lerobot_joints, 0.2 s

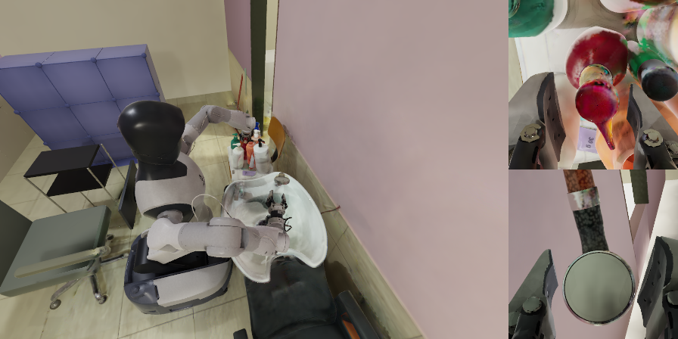R joints -143 67 98 -96 -169 44 63, 480 -61 418, 27 96 4, -93 25 25, 59. L joints 162 46 -97 -54 -111 47 -12, 426 671 215, -4 44 -90, 100 -2 -5, 45. Camera 259 -670 1249, 12 69 -72, 98 -18 -1
{"right_j1.pos": -142.6, "right_j2.pos": 67.1, "right_j3.pos": 98.0, "right_j4.pos": -96.4, "right_j5.pos": -168.9, "right_j6.pos": 43.5, "right_j7.pos": 62.8, "right_grip.pos": 47, "left_j1.pos": 162.1, "left_j2.pos": 46.2, "left_j3.pos": -96.7, "left_j4.pos": -54.5, "left_j5.pos": -110.6, "left_j6.pos": 47.2, "left_j7.pos": -12.3, "left_grip.pos": 35}

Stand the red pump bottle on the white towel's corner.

{"right_j1.pos": -142.6, "right_j2.pos": 67.1, "right_j3.pos": 98.0, "right_j4.pos": -96.4, "right_j5.pos": -168.9, "right_j6.pos": 43.5, "right_j7.pos": 62.8, "right_grip.pos": 47, "left_j1.pos": 167.5, "left_j2.pos": 48.9, "left_j3.pos": -93.3, "left_j4.pos": -49.7, "left_j5.pos": -114.6, "left_j6.pos": 43.7, "left_j7.pos": -15.4, "left_grip.pos": 35}
